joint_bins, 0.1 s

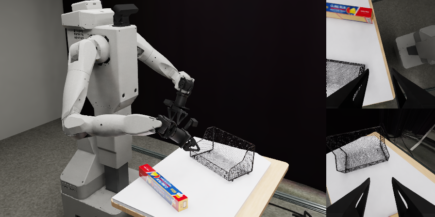R joints -21 -38 18 89 -15 -39 45, 689 -250 196, 53 57 -62, 73 -68 0, 54. L joints 42 33 -58 -108 -15 42 82, 463 -39 202, -10 -41 -91, -95 30 -3, 54. Torso joints -380. Base. Camera 1243 -1473 871, -48 81 -34, 86 51 0

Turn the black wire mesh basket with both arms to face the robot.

128 128 128 128 128 128 128 151 128 128 128 128 128 128 128 152 128 132 130 128
